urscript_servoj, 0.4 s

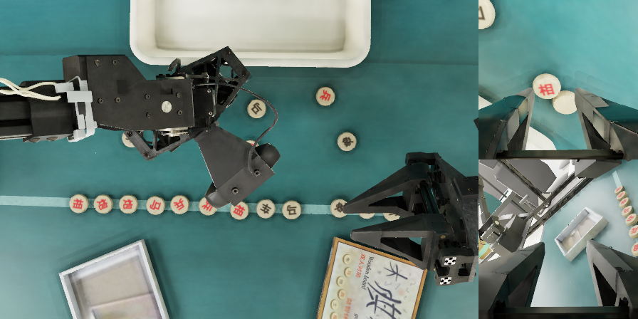R joints 5 10 75 -1 -85 46, -31 -124 142, -10 100 0, 70 7 -71, 32. L joints 11 21 16 10 51 54, 106 65 30, 15 -2 -99, -64 76 -11, 30. Camera -10 2 863, 5 1 -100, 2 -100 -1
servoj([0.0912, 0.1745, 1.3135, -0.0183, -1.4879, 0.8036]) # right
rq_move(121) # right
servoj([0.1891, 0.3674, 0.2858, 0.1830, 0.8815, 0.9424]) # left
rq_move(128) # left

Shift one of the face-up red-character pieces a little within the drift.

servoj([0.0815, 0.1714, 1.3243, -0.0238, -1.4855, 0.7976]) # right
rq_move(123) # right
servoj([0.1965, 0.3763, 0.2705, 0.1874, 0.8812, 0.9435]) # left
rq_move(132) # left
